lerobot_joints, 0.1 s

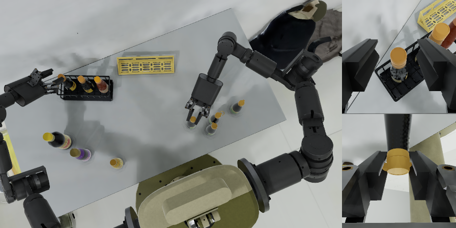R joints -35 64 35 -76 100 98 91, 294 -144 145, -47 52 -71, -74 -67 0, 23. L joints -141 -70 112 -73 -63 82 39, 647 300 244, 36 -61 -71, -87 -50 0, 42. Camera 121 34 1503, 17 -7 -98, -39 -92 0
{"right_j1.pos": -35.1, "right_j2.pos": 63.8, "right_j3.pos": 34.8, "right_j4.pos": -75.7, "right_j5.pos": 100.1, "right_j6.pos": 98.2, "right_j7.pos": 91.5, "right_grip.pos": 29, "left_j1.pos": -141.2, "left_j2.pos": -70.4, "left_j3.pos": 112.1, "left_j4.pos": -73.4, "left_j5.pos": -62.8, "left_j6.pos": 82.0, "left_j7.pos": 39.2, "left_grip.pos": 54}

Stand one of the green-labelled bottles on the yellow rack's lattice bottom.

{"right_j1.pos": -34.7, "right_j2.pos": 63.7, "right_j3.pos": 35.0, "right_j4.pos": -76.3, "right_j5.pos": 100.3, "right_j6.pos": 98.5, "right_j7.pos": 92.2, "right_grip.pos": 21, "left_j1.pos": -141.2, "left_j2.pos": -70.4, "left_j3.pos": 112.1, "left_j4.pos": -73.4, "left_j5.pos": -62.8, "left_j6.pos": 82.0, "left_j7.pos": 39.2, "left_grip.pos": 56}
